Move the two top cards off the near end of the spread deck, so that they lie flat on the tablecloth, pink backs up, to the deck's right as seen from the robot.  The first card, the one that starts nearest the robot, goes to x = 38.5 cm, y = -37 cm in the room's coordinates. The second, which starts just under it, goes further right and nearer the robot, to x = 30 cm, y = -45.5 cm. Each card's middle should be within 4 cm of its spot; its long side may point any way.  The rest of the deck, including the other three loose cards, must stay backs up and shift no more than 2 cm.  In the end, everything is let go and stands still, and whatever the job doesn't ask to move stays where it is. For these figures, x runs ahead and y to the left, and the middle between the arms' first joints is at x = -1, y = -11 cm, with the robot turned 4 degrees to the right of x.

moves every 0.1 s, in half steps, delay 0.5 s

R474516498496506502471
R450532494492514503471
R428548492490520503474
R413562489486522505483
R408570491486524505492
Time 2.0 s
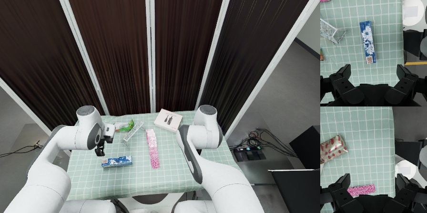C550 R551710354500600499502499400085e551625237 L425711351499600500501500400085e426626233

R410572493486524505500
R412572495485526507500
R412572495485526507500
R412570495485526507500
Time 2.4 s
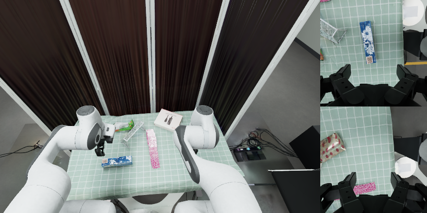C550 R546712353499600496497496400060e551625238 L425711351499600500501500400085e426626233

R412572493486526505500
R412574493486526505500
R414574491486526505500
R414576491485526507500
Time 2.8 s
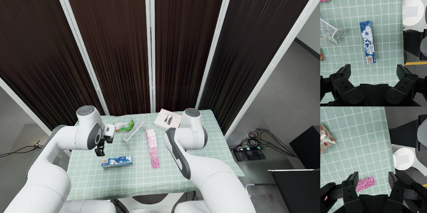C550 R533721352496599490486490402056e550622244 L425711351499600500501500400085e426626233

R414576491485526507500
R416576491486526505500
R418578491484526505500
R416580491484526505500
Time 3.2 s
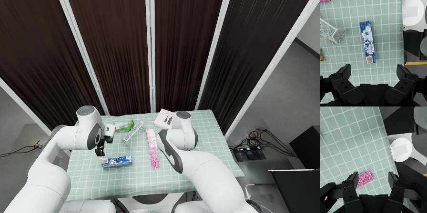C550 R521729351493599485475484405056e549620252 L425711351499600500501500400085e426626233

R418580495483526507500
R418582497483526507500
R420584497483526507500
R426582498484526505500
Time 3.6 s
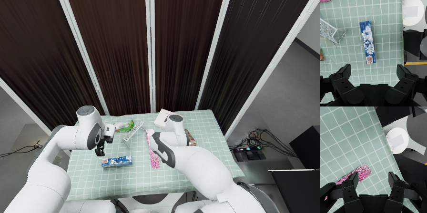C550 R510739349488597481464478409056e547618261 L425711351499600500501500400085e426626233

R440566499488520503500
R452560502488518503500
R460554503490516503500
R466550501492516503500
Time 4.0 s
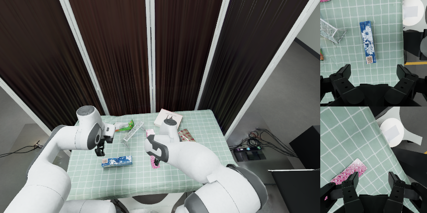C550 R500749348483596477455472416056e544618272 L425711351499600500501500400085e426626233

R470548502492514503500
R472544500494512504500
R474538500494510504500
R474534500494508504500
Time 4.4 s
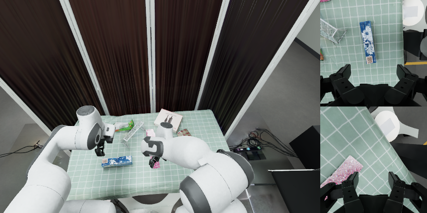C550 R494757347480594473448467422056e542619283 L425711351499600500501500400085e426626233

R476532500494508504500
R476530500496508502500
R476530498496508502500
R478524498496506502500
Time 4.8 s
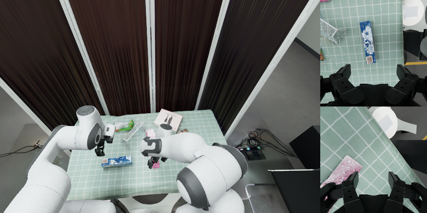C550 R492763347478593472444464425056e540620289 L425711352499600500501500400085e426626233

R480518498496506502500
R484514499498506502500
R484512501
R486512499
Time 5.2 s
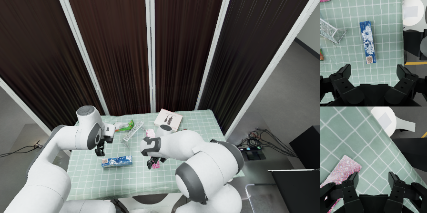C550 R490765347476593471443462427056e540621293 L425711352499600500501500400085e426626233

R486512499
R488512497
R490508499
R494506500
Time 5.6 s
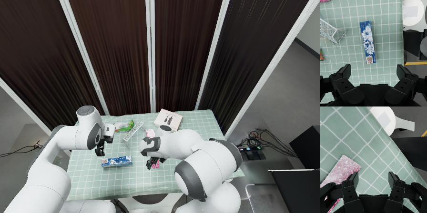C550 R490767347476592470442462428056e539622295 L425711352499600500501500400085e426626233

hold
hold
hold
hold
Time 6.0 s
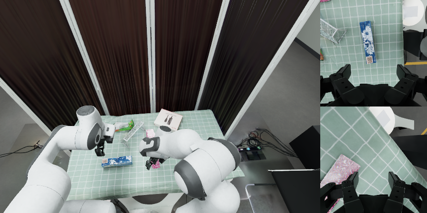C550 R488768347475592470441461429056e539622296 L425711352499600500501500400085e426626233

hold
hold
hold
hold
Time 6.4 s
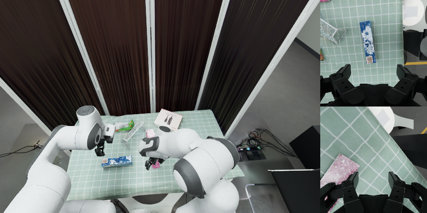C550 R488769347475592470441461430056e538622297 L425711352499600500501500400085e426626233

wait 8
R506516496
R509534491
R511552487
R511566483
R507566485
R503562488
R499550492
R496542496
R500530498
R502520500
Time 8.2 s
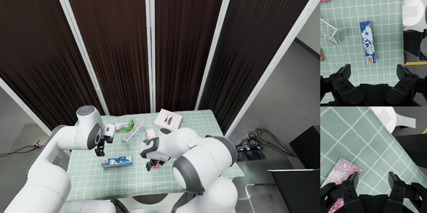C550 R489773346475592471439462430056e538623300 L425711352499600500501500400085e426626233

R512516501
R520516502
R540518503
R556518505
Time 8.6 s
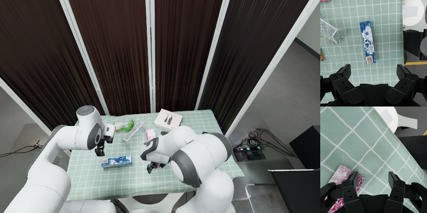C550 R490779345475592471439462430056e537626305 L425711352499600500501500400085e426626233

R578520508
R590518509
R595516512
R597514514
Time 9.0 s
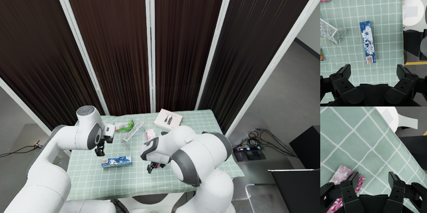C550 R491779345475592471440462430056e537626305 L425711352499600500501500400085e426626233

R595510514496494500500
R595508516496492500500
R593506514494492500500
R593506516494492500500
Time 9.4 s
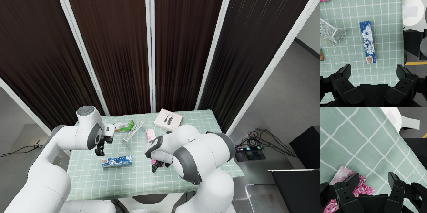C550 R500781347474592472439462430056e539626306 L425711352499600500501500400085e426626233

R591504517494492502500
R589504521494494502500
R586504525494494502500
R586506527494494502500
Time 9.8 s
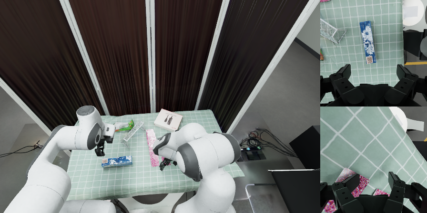C550 R512782351474593473439463430056e543626307 L425711352499600500501500400085e426626233

R586508529494492502500
R586512529492492501500
R584514529492492501500
R582518527492494501500
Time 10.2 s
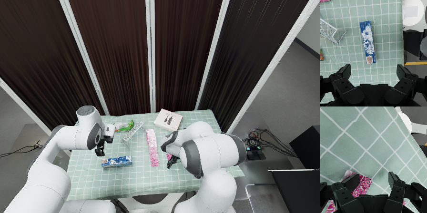C550 R525782355475593473439463430056e547626308 L425711352499600500501500400085e426626233

R570518522492494503500
R559520517492494501500
R542498507492492501500
R526478500492492501500
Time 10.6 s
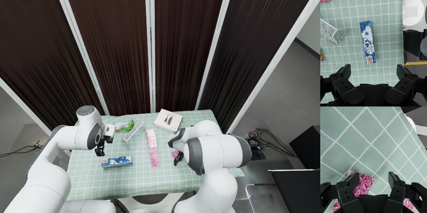C550 R536781360475593474439464430056e550626309 L425711352499600500501500400085e426626233

R516448495492492501500
R515422493492494501500
R515430491494494500500
R515448491494496500500
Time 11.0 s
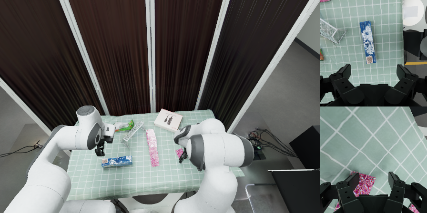C550 R545781364475593474438464430056e553627311 L425711352499600500501500400085e426626233

R513472487494498498500
R513488483494498498500
R516496481492498497500
R514498479492496497500
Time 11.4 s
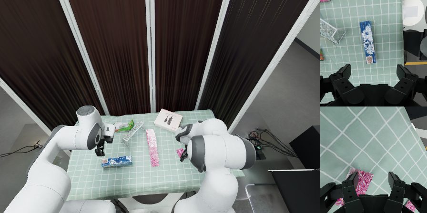C550 R546776366474593472440462429056e553626309 L425711352499600500501500400085e426626233

R513498485494498500500
R509498491
R504498496
hold
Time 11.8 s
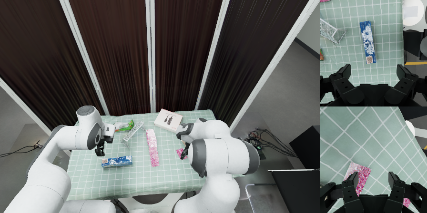C550 R546771366474593473440462429056e553624305 L425711352499600500501500400085e426626233

hold
hold
hold
R470488496
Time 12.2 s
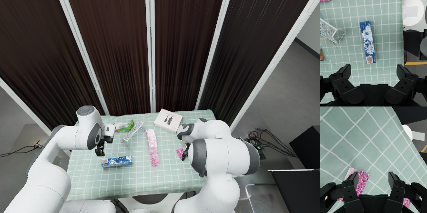C550 R548771364475592470441461430056e553624304 L425711352499600500501500400085e426626233

R443478489
R421472486
R401472482502502500500
R393476479
R393480477502506502500
R395488477502508502500
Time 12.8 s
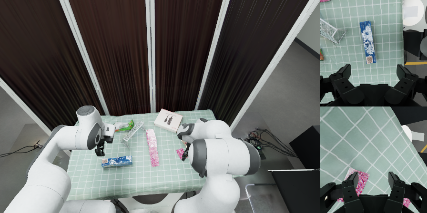C550 R547770364475592470441460430056e553624304 L425711352499600500501500400085e426626233

R395492479502508502500
R399496482502508502500
R399500484504508500500
R397504486504508500500
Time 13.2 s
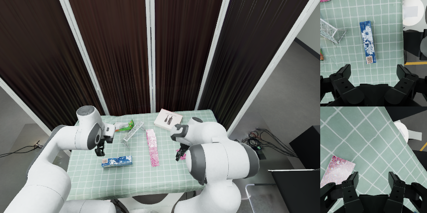C550 R535766362476592469441461429056e550622299 L425711352499600500501500400085e426626233

R399508486506508500500
R399514488506508502500
R401518488506508502500
R407520488506508502500
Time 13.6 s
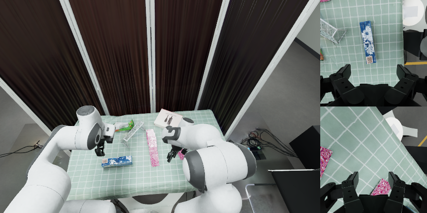C550 R521764358475591468441460430056e547621296 L425711352499600500501500400085e426626233

R428522494504506500500
R438528497504506500500
R446532502504506502500
R448534504504508502500
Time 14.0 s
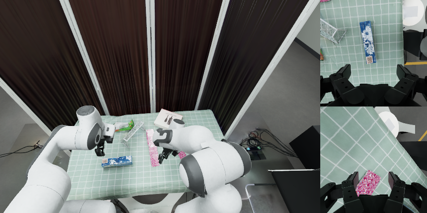C550 R507764355475592468440460431056e544621295 L425711352499600500501500400085e426626233

R450534504502508502500
R452532504502506502500
R455528506502506504500
R457526511502506504500
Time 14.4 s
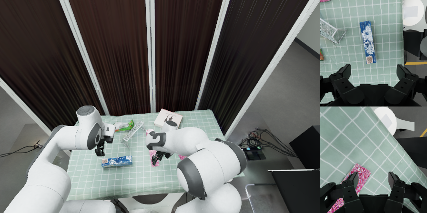C550 R497764353476592469439461431056e541621295 L425711352499600500501500400085e426626233

R457526511502506504500
R457526511504506504500
R459524511504506504500
R465522511504506502500
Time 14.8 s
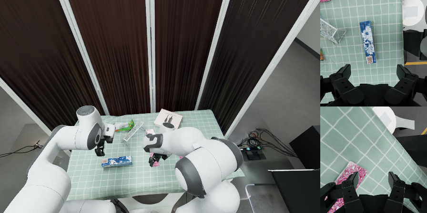C550 R493766351476592470439461431056e540622297 L425711352499600500501500400085e426626233

R471520512502506502500
R475518512502506502500
R477518512502506502500
R477518512502506502500
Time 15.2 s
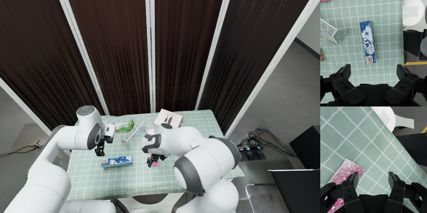C550 R490768351475592470439461431056e539623298 L425711352499600500501500400085e426626233

R479516510
R485512507
R492508503
hold
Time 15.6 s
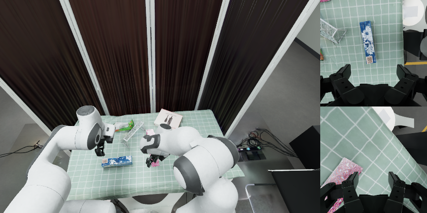C550 R489768351475592470438461432056e538623299 L425711352499600500501500400085e426626233

hold
R502496500
R502494500
R502496498
